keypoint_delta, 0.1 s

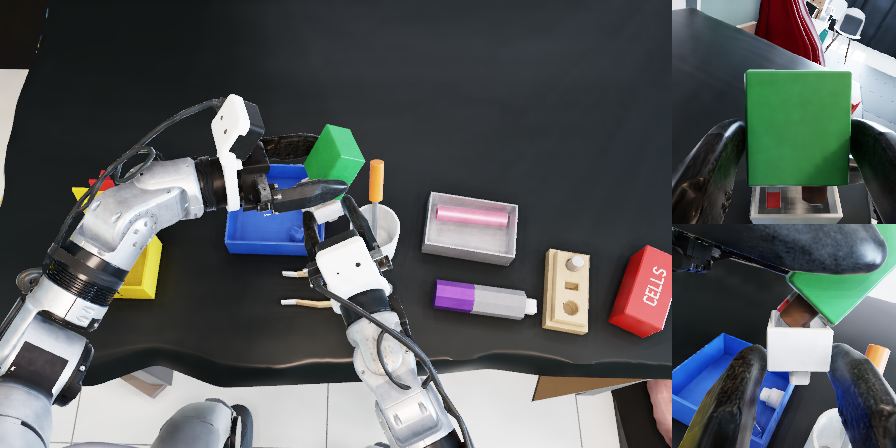R -8 605 261, -32 10 94, 93 -15 34, 30. L -11 556 294, 95 16 25, 29 -31 -91, 52. Camera 740, 0 92 38, 100 0 0

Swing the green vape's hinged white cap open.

R507501502506506501481494496 L504491504494524504500517483
